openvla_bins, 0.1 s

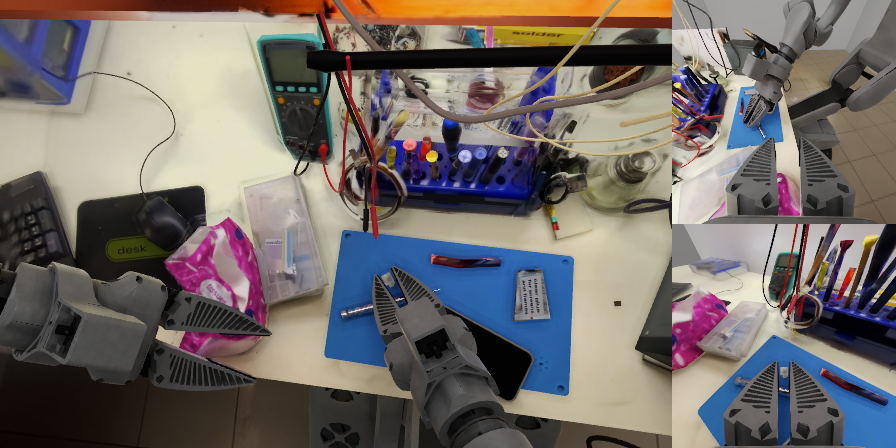R 75 80 628, -23 -47 85, 90 -44 0, 19. L -98 146 504, 74 34 57, -29 94 -19, 44. Camera 660, -12 -23 -97

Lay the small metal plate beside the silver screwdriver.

129 126 117 128 129 128 42 128 128 128 128 128 128 95
